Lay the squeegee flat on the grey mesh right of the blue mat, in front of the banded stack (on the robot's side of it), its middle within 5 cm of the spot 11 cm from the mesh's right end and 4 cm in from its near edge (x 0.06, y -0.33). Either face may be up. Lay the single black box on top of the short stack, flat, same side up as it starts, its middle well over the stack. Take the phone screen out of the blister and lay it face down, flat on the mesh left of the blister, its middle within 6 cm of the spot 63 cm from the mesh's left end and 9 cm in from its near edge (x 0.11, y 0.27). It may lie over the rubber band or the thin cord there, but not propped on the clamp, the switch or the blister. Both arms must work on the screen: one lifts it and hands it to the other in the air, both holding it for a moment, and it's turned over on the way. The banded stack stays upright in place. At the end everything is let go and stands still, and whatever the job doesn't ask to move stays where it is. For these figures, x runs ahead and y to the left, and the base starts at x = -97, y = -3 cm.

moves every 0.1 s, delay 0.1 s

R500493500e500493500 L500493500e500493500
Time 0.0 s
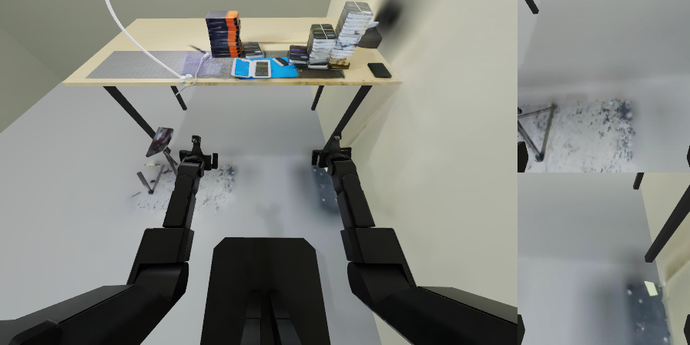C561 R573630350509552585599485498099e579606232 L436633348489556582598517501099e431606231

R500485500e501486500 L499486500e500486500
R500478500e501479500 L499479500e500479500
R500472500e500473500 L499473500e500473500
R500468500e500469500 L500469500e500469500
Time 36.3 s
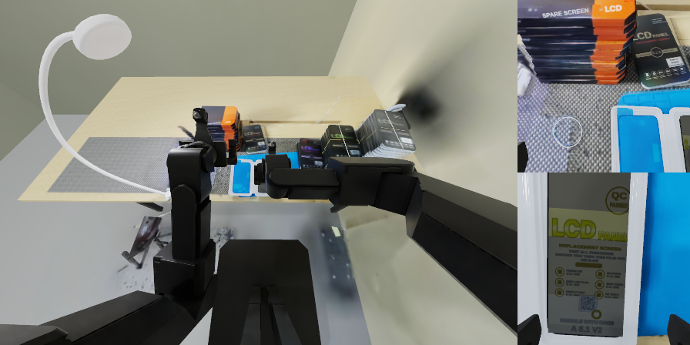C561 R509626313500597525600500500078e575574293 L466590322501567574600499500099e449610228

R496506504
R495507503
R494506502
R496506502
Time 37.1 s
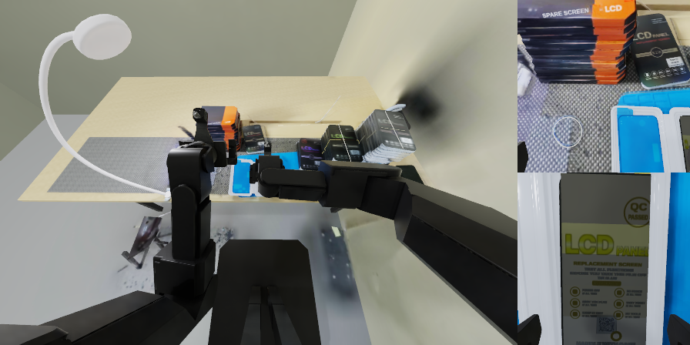C561 R506630315501597526600499498078e571577291 L466590322501567574600499500099e449610228

hold
hold
hold
hold
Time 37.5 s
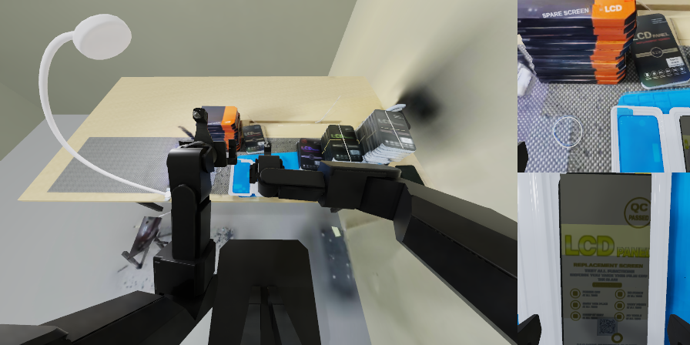C561 R506630315501597526600499497078e571578291 L466590322501567574600499500099e449610228

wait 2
R500503500500501500500
R501506500
R501508498
R502507499499502500500
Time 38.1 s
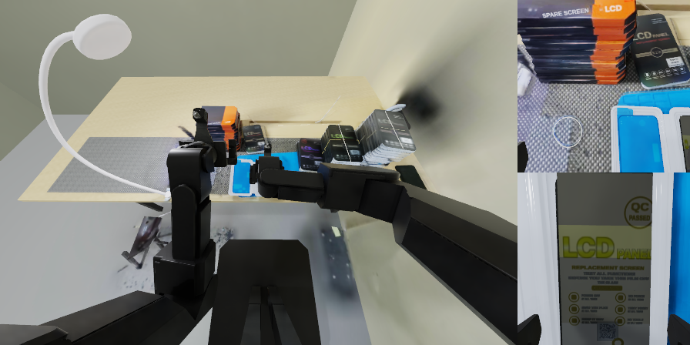C561 R507633315501597526600500497078e571579290 L466590322501567574600499500099e449610228

R501504501
R499503501
R497504500
R498503499e499507493
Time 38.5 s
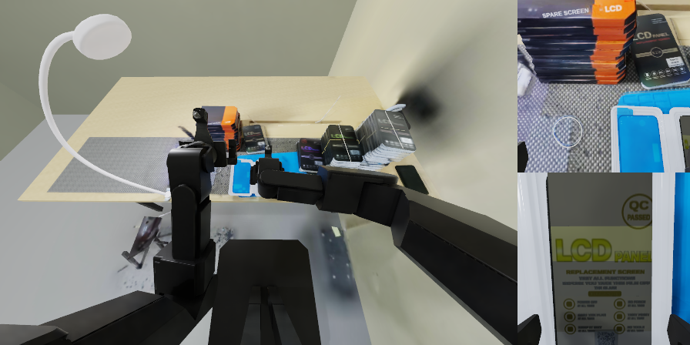C561 R506634315502597526600500495078e571581288 L466590322501567574600499500099e449610228

R499502499e500505494
R500501498
R500500498
hold
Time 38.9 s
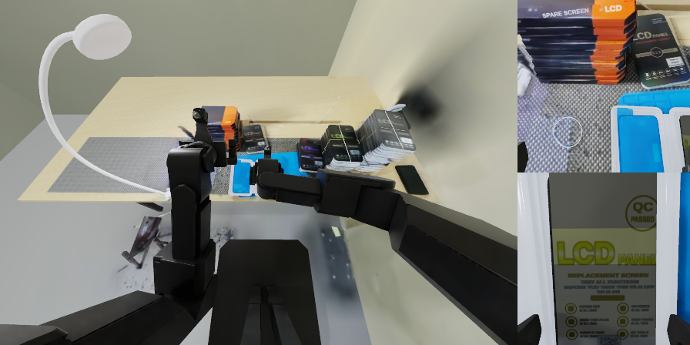C561 R506635316502596527600499495078e570583286 L466590322501567574600499500099e449610228

hold
hold
hold
hold
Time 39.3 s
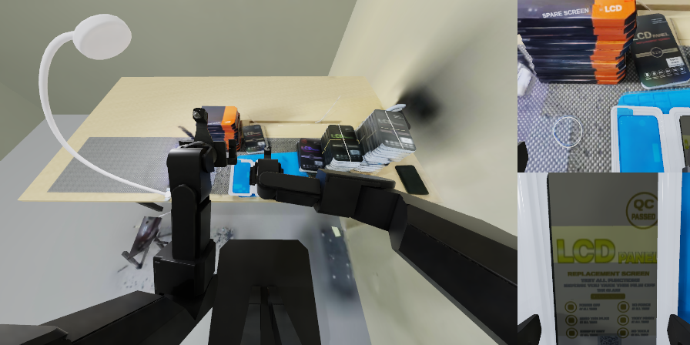C561 R506635315502597526600499495078e570583286 L466590322501567574600499500099e449610228

hold
R499498500
R500498500
R500498500
hold
R501501500
R501502500
R502504500
R502507499
R503509498
R503510498
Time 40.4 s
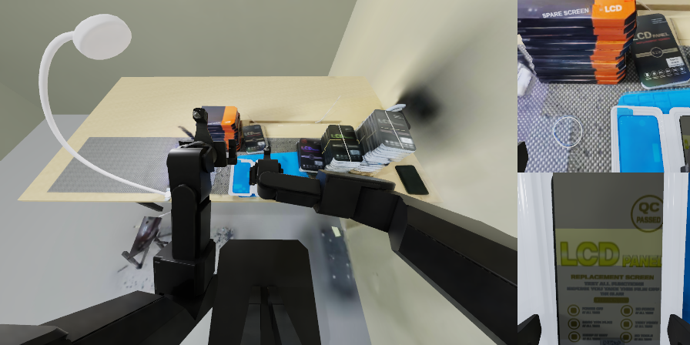C561 R506637316501596526600500496078e570584285 L466590322501567574600499500099e449610228

R502506498e501507491
R502504498e500505493
R500503499
R500502499
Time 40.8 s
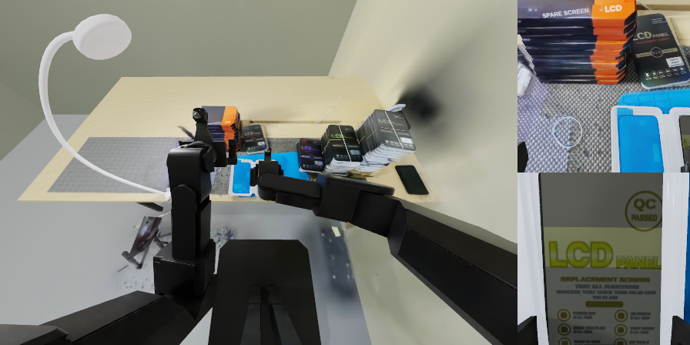C561 R507638316501596526600500495078e570585283 L466590322501567574600499500099e449610228

R501502498
R501502498
R501502499
R501501499
R501501498
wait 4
R501500500500500500484
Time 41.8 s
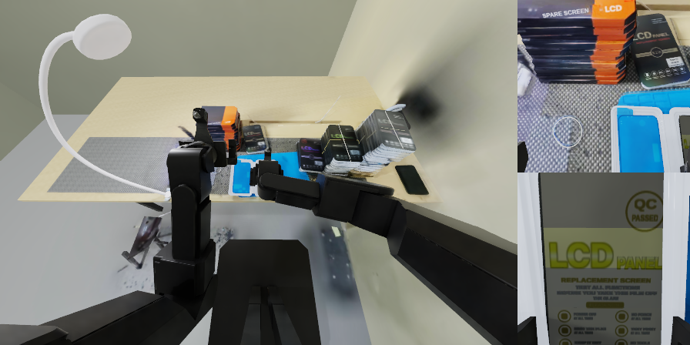C561 R506638316501597526600500495078e570586283 L466590322501567574600499500099e449610228

R500500500500500500484
R500500499500499500490
R500501498500499500493
R500500498500500500493
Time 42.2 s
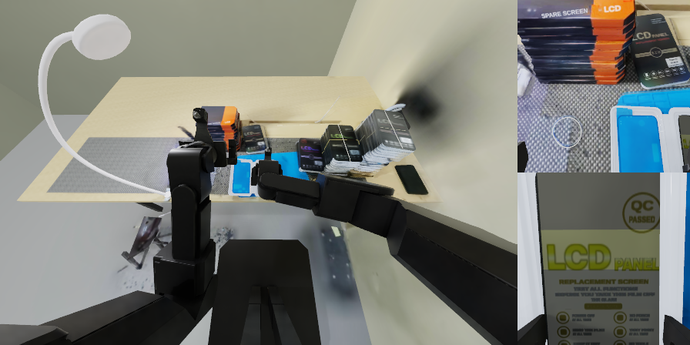C561 R507638316501596526600500495070e570585283 L466590322501567574600499500099e449610228

R501500498500500500493
hold
hold
R500500498
R500500498
R500501498
R500500498
R501500498
R500500498
R501500498
R500500498
R500500498
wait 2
R500494498 L503500501498502494500
R500487498 L506501502496504487500
R499480499500498503490 L503500504496504485500
R498473504502498506490 L503499507496503485500e484497511
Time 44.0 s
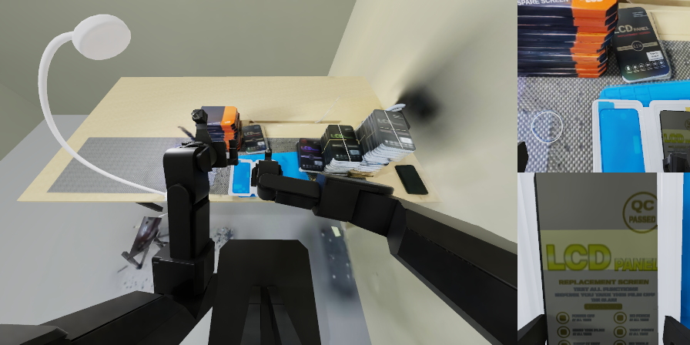C561 R506637313501597523600500494070e571585283 L470591321517569571598483493099e448610229

R499466508504499513490 L502502507495503486500e479496511
R498462510504499519490 L502503506495505487500
R498464505503500522490 L504503506495504485500
R499469499502500522490 L504503507495503485500e485496507
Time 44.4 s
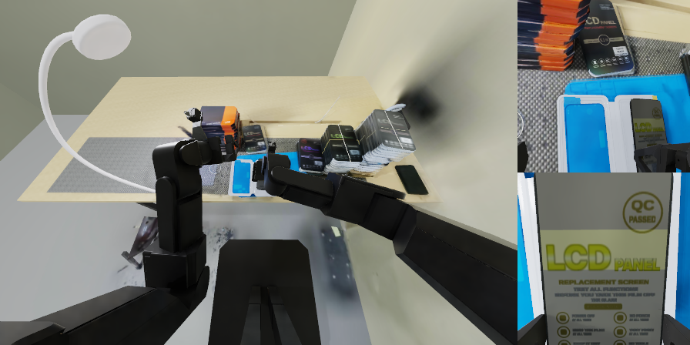C561 R506628315482595525598520495070e578588278 L472591322537567564591461489099e443609231

R499468502502500522490 L504503507495503485500e479495508
R500467505503500521490 L502504506495505488500
R501469506504501521490 L504504506495504486500
R502472505503501521490 L504503507495503484500e486495505
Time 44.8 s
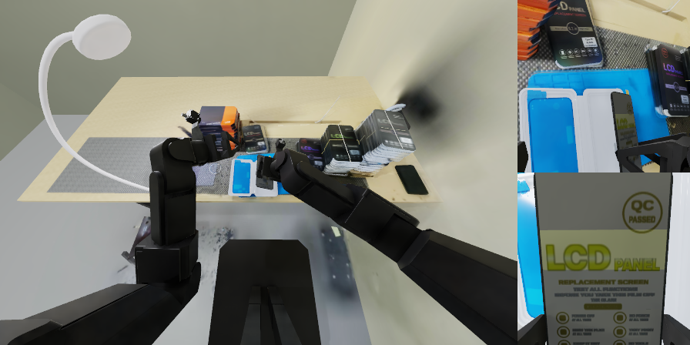C561 R504621315455586524588547496070e584594265 L475592323555562556579441487099e437608232

R503475504503501520490 L505503507494504484500e481494506
R505475507504501520490 L502506506494505488500
R504475506503501520490 L504504508495504485500
R506476507503502519490e500509471 L505504507495503484500e490496504
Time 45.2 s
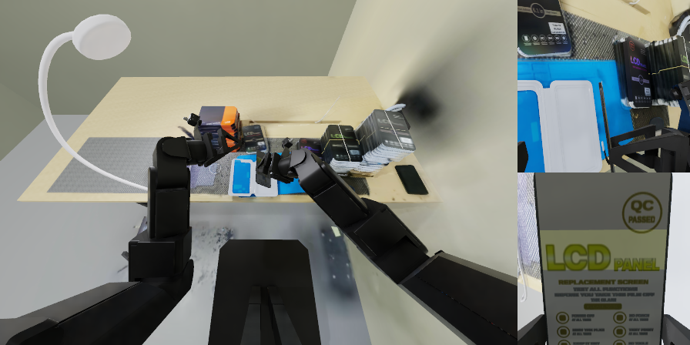C561 R503615314432570524571570496070e587600252 L477593323572551547563424486099e433607233

R505476507504502519490e497509473 L510504507494503484500e488495505
R502477506503502520490 L509507505494505487500
R501479506502501519490 L510505507494504485500
R503481508502501518490 L512505509494504484500e500498507
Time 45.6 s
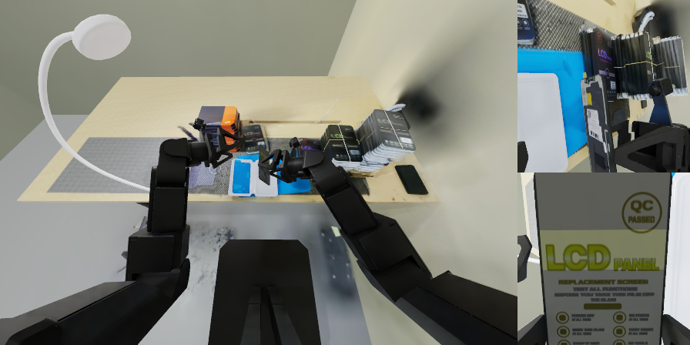C561 R504608315416548525549587498070e586603241 L481594324584536539544411489099e432606234

R504482508502502518490 L518503508494504483500e500498508
R503482507501502519490 L518508506494505486500
R502484506501501517490 L516506506494504485500
R502486506501501514490 L516506507495503487500
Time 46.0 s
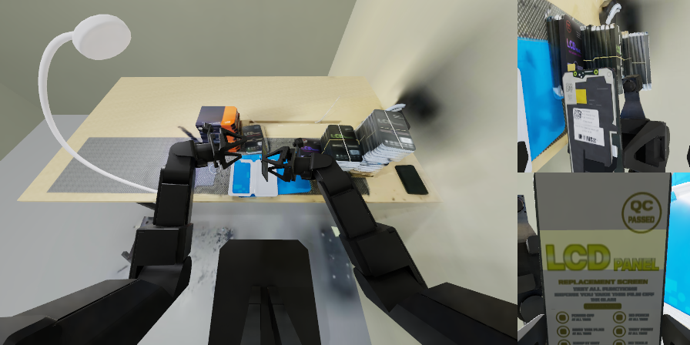C561 R504603316406524526524597499070e583605235 L487596325593519531522403494099e433606235

R502487506501501512490 L517502507496503488500e503498508
R502489505502501507490 L510500506497501493500e492496508
R502490504502501505490 L507504503498502498500
R501488504502500506490 L504502503499502496500
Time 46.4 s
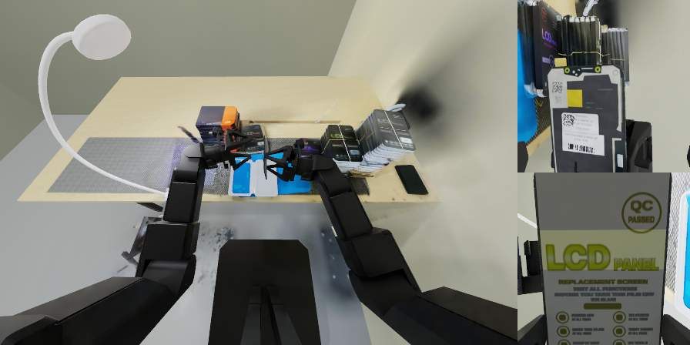C561 R505601317404512526513599499070e580606233 L493596326595509528510401497099e435607237

R501488504502500507490 L507501504498502494500
R501488504502501508490 L508501505497502493500e500498507
R501488504501501508490e490502497 L510499505498502492500e500498508
R501490503501500505490 L509502504498502496500
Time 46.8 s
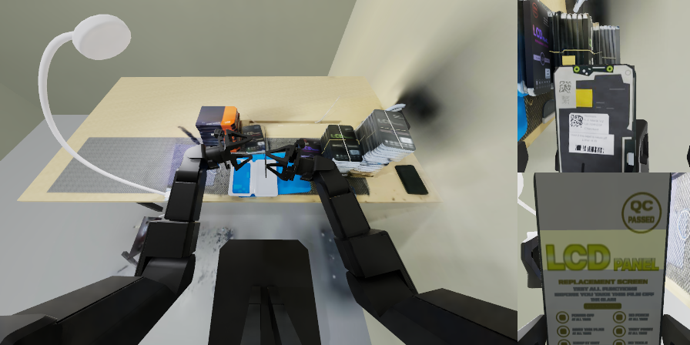C561 R505599317403503526503600498070e578607232 L495597327597501525501400498099e434606237

R501490504502501503490 L505501504
R502491503 L503498503
R501491503 L502497503
R500491503 L502497503
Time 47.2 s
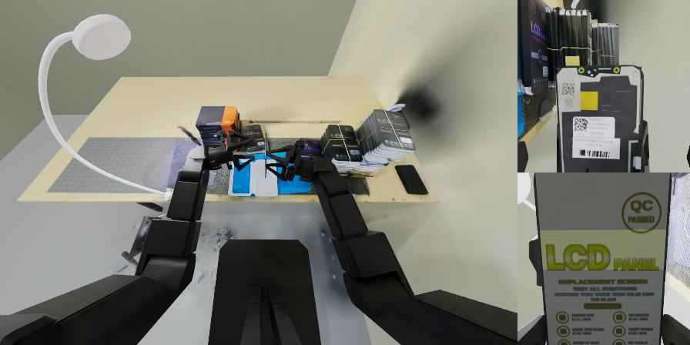C561 R505599317403501526501600498070e577607231 L495598327597501525501400500099e434606238

R500491503 L503497503
R501491503 L503497503
R500492502 L502498502
R500494502 L502498501
R500494501
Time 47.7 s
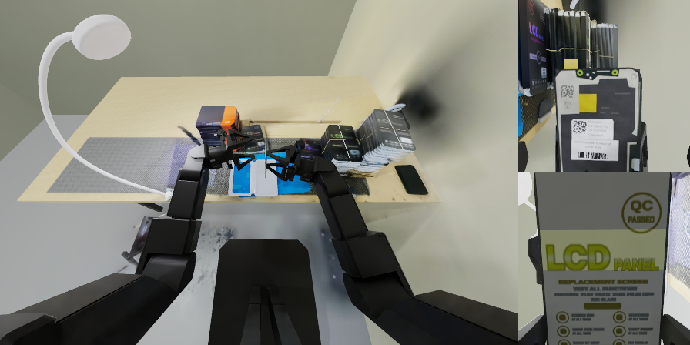C561 R505599317404501526500600498070e577608231 L495597328597500525500400500099e434606239

R500494501 L502498500
R500495501 L501498500
R500496501
R500498501
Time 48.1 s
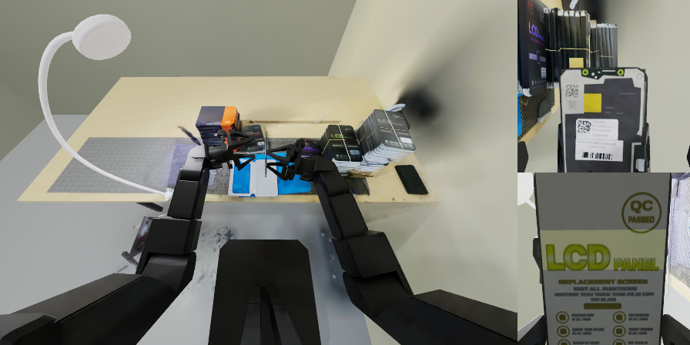C561 R505598317404500526500600499070e577607231 L495597328597500525500400500099e435606239

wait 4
L511499500
L519499499
L518499498
L514499498
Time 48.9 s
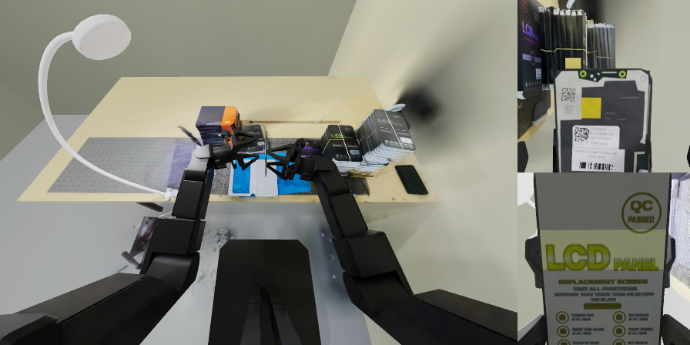C561 R505598317404500526500600500070e577607231 L501597327597498525498400500099e437607239

L511500500
L512499499
L511498499e501499502
L508499499e499499502
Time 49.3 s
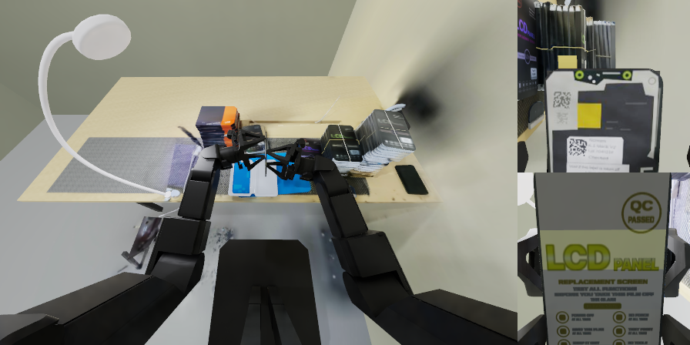C561 R505598317404500526500600500070e577607231 L505597328597498525498400500099e440607240

L506500499
L504500500
L506499500
L508499500
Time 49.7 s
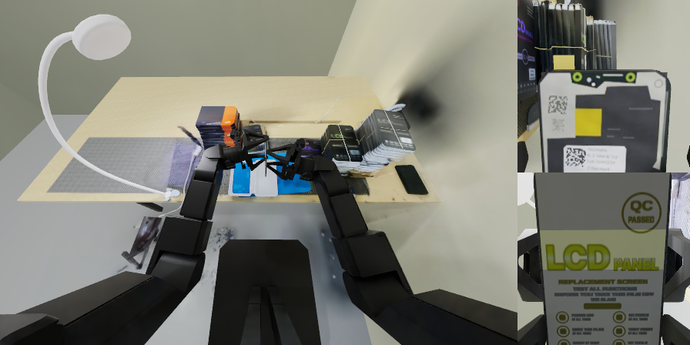C561 R505598317404500526500600500070e577607231 L507597327597498525498400500099e440607240

L505500499500500501463
L502500499500500501463
L500500500501500502477
L500499499501500501493
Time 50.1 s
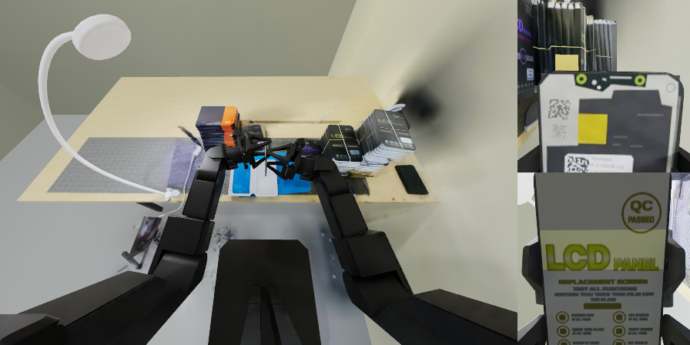C561 R505597317404500526500600500070e577607231 L509597327597499525498400501070e441607240

L500499499501500501493
L500499499501500501493
hold
hold
hold
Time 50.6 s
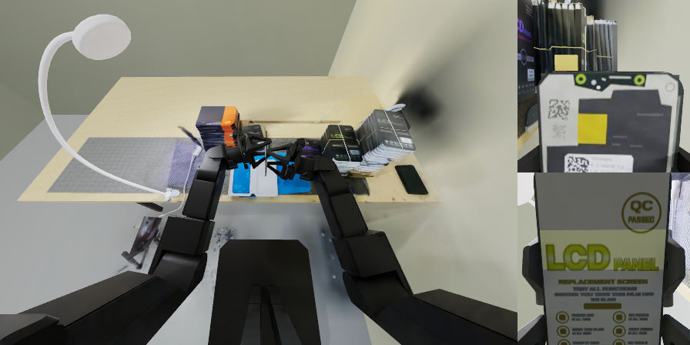C561 R505597317404500526500600500070e577607231 L509597327597499525499400501070e441607240

hold
R500500500500500500519
R500499500500500500519
R500499499500500500515
